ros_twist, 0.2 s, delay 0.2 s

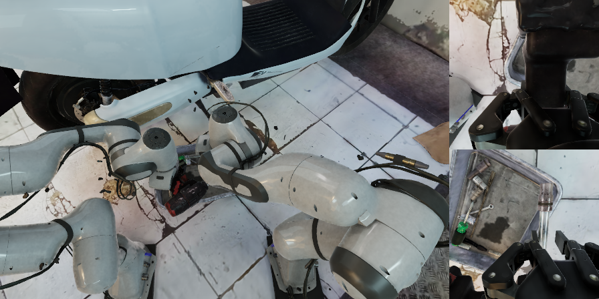R 252 -61 204, -3 2 -100, -82 -58 1, 37. L 240 134 182, 8 6 -100, 57 -82 0, 57. Camera -180 -39 1113, 51 -3 -86, -7 -100 0

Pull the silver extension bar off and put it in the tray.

right_twist: {linear: {x: 0.000, y: 0.000, z: 0.000}, angular: {x: 0.00, y: 0.02, z: 0.00}}
right_gripper: {position: 0.000}
left_twist: {linear: {x: -0.001, y: 0.002, z: -0.002}, angular: {x: 0.00, y: 0.00, z: 0.00}}
left_gripper: {position: 0.016}
